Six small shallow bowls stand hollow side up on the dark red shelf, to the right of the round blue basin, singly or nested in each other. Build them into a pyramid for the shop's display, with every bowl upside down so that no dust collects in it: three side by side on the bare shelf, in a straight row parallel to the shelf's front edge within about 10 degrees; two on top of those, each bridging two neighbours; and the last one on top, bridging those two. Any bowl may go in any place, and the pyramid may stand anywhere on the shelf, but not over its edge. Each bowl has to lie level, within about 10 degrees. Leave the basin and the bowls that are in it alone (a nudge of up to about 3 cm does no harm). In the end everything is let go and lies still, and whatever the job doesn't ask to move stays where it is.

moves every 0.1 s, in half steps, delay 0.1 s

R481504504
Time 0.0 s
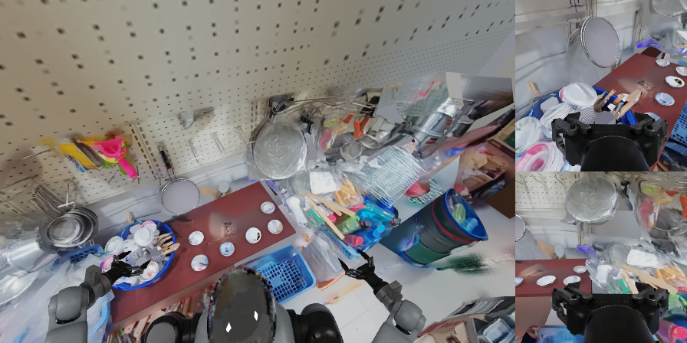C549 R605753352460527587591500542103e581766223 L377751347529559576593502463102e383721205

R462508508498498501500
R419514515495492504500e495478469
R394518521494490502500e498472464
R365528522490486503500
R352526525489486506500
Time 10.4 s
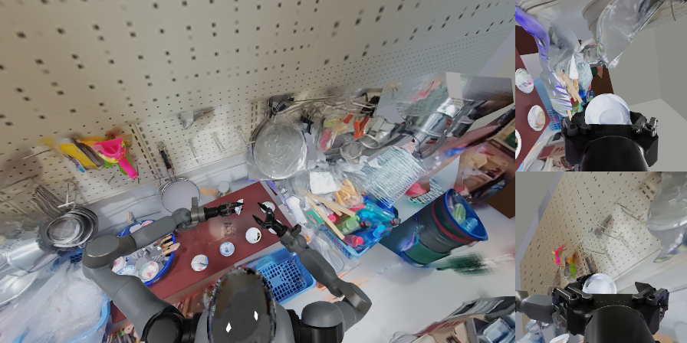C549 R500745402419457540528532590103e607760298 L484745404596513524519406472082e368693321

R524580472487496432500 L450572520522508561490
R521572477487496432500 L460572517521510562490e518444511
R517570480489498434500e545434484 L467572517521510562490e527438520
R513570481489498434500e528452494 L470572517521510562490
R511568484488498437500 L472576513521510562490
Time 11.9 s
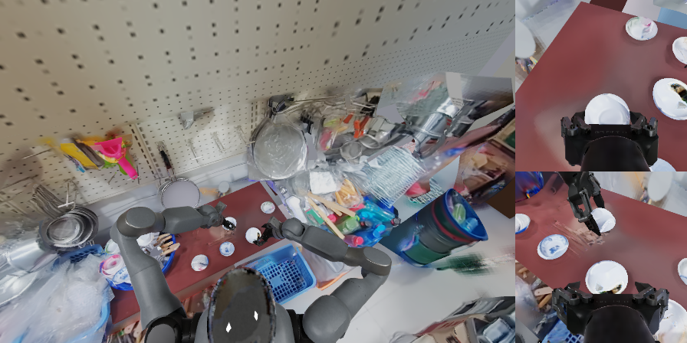C549 R502802395446579529547500588103e616722323 L465805413528589535578500437082e394675341

Re499486506 L501496502
R502500503 L501496502
hold
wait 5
R494510505 L504510499
R489518508 L506520498
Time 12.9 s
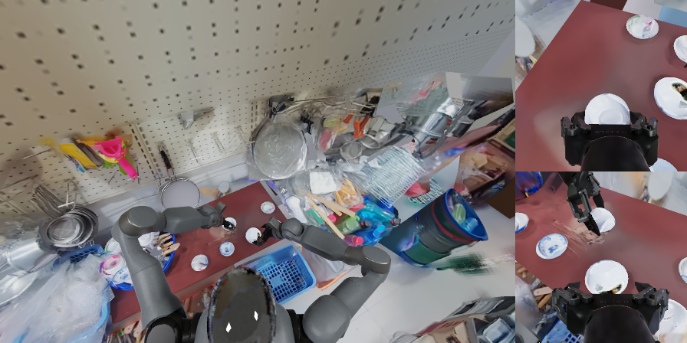C549 R502803396446579530548499588103e615721325 L466805414529589535578500437082e396675342

R482530509 L506532498
R480538510e477490532 L503532500
R482536509e478482534 L500524503
R489528508 L500516503
R492518509 L500510503
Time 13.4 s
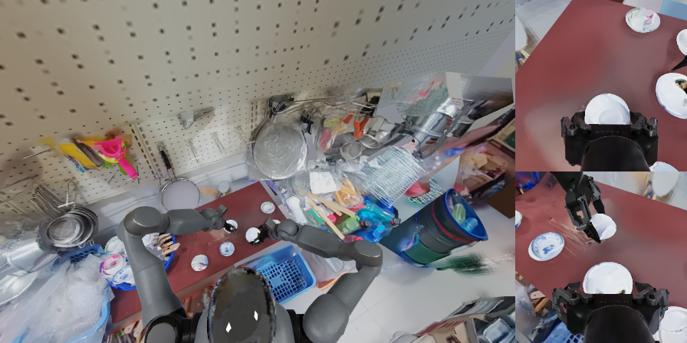C549 R497810398446579530548499588103e611720331 L467811413529589535578499437082e397678344

R492512503 L498510501
R497510502e490476517 L498502504500500500516
R496508501e490470520 L497498502500500500516
R501502502500500497475 L498496501501500502513
R501496502500500500475 L498494501
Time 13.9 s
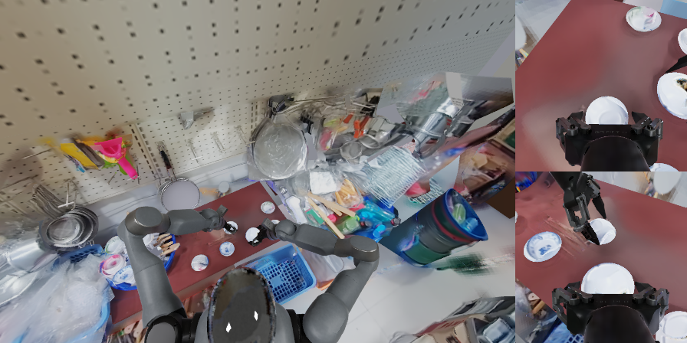C549 R496812399446579530548500588096e609717333 L466811413529589535578500437097e397678343

R502484499500500500481 L499482498498500501505
R503472498500500500483e504464505 L498468497500500500505
R506444498503500508483e518454491 L499438496498498491500
R509424498505498514483 L499418488494498485500
R512404496505500534490 L502396489488494464500
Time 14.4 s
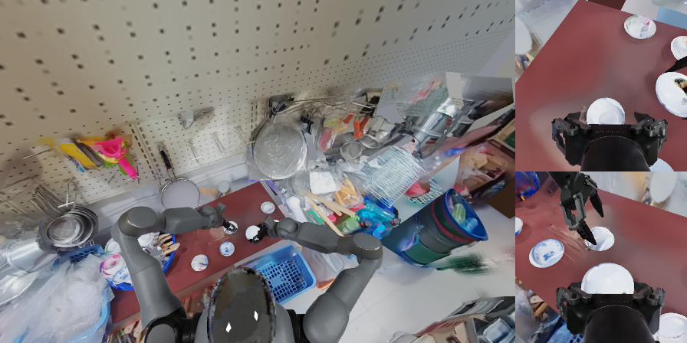C549 R497802399442576530548501588095e612712330 L466800412533589533578494438101e391675338

R512388499507500550490 L507390485482490446500
R521392502509502556490 L499396486481488440500
R518398501509502560490 L503400488481488437500
R516406501508500561490e531540437 L502406489481488437500
R519412509508502561490e517548453 L502412489479488438500
